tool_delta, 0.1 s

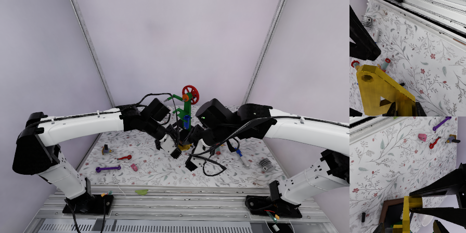R 49 407 307, -57 78 25, -72 -62 30, 50. L 9 444 336, 68 73 -5, -68 60 -43, 19. Camera 666, -1 64 77, 100 2 0

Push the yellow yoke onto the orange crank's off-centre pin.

R499497505501499499501 L500500500500500500481
